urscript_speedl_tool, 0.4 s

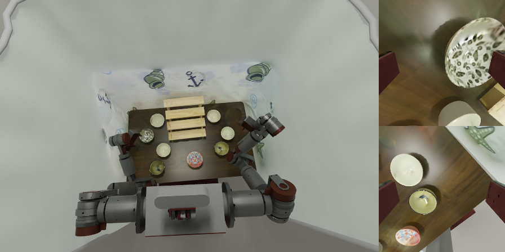R 377 1152 333, 2 100 2, 73 -1 -69, 84. L -413 1324 332, 18 95 25, 55 -31 78, 84. Camera 1425, -1 95 32, 100 1 0

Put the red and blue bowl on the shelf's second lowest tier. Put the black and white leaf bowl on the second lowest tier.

speedl(in_tool([0.000, 0.000, 0.000, 0.00, 0.00, 0.00]), a=5) # right
rq_move(0) # right
speedl(in_tool([-0.013, -0.008, 0.009, -0.02, 0.00, 0.04]), a=5) # left
rq_move(0) # left
